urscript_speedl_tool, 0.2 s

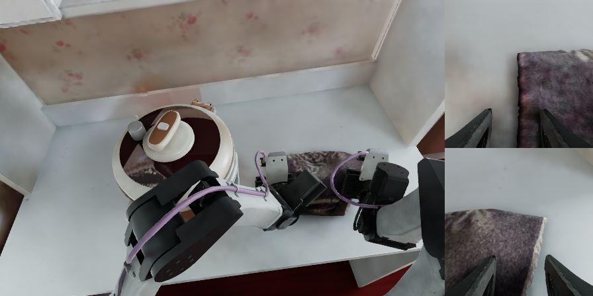R 313 659 368, 17 53 83, 98 1 -20, 41. L 76 664 363, -5 61 79, 100 1 6, 40. Camera 691, -7 81 58, 100 9 0

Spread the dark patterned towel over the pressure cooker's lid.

speedl(in_tool([0.011, -0.006, -0.001, 0.02, 0.03, -0.01]), a=5) # right
rq_move(255) # right
speedl(in_tool([0.000, 0.006, 0.002, -0.06, 0.02, -0.03]), a=5) # left
rq_move(255) # left
